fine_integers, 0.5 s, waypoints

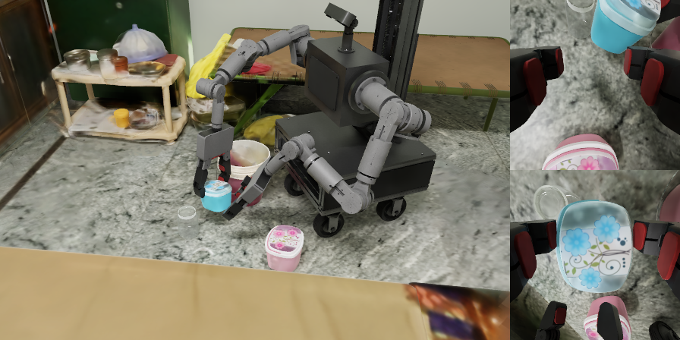R 548 -93 211, 13 5 -99, -86 -49 -14, 102. L 495 62 220, 33 -48 -81, -71 -70 13, 106. Camera 911 1474 1402, -28 -78 -56, -94 34 0
54751,-9272,21124,-26181,15292,-1387,10200,49539,6227,21962,25110,-9942,7246,10600

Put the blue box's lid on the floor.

54744,-9275,21122,-26181,15291,-1384,8500,49784,1048,23521,22708,-14623,9101,10571
